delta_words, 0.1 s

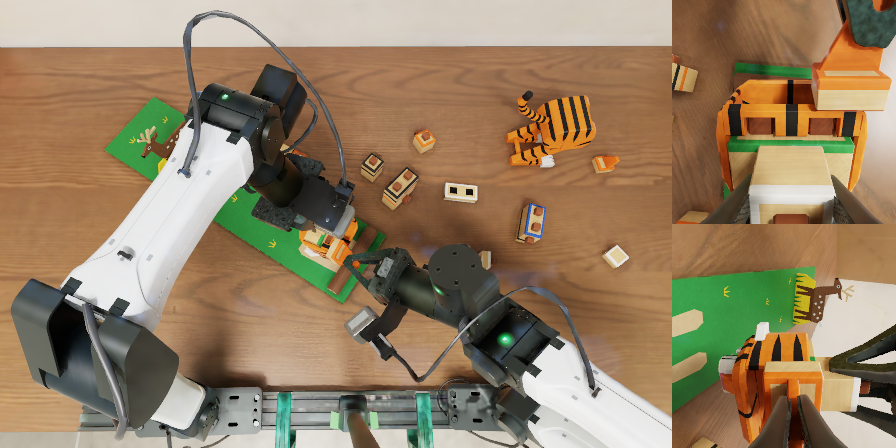R 26 599 146, -79 43 44, -40 -90 17, 5. L -30 590 214, 40 91 -13, -46 7 -89, 31. Camera 784, 0 95 33, 100 0 0

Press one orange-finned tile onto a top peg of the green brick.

R right 1 up 13 away 8 tipaway 2 cw 1 tipleft 1 close 5 L right 22 up 5 near 18 tipnear 3 cw 3 tipright 3 close 31
